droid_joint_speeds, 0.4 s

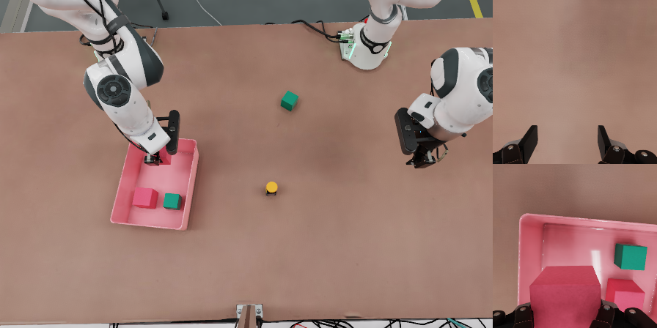R joints 6 9 23 -121 -6 128 -57, 496 -265 188, 1 -3 -100, 100 -1 1, 57. L joints -18 0 14 -128 1 128 85, 524 502 211, 0 0 -100, -100 -2 0, 70. Camera 849 24 1054, -33 -1 -94, 2 100 -2

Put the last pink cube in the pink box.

[-0.08, 0.03, -0.09, -0.12, 0.01, 0.13, -0.02, 0.81, 0.00, 0.00, 0.00, 0.00, 0.00, 0.00, 0.00, 0.21]
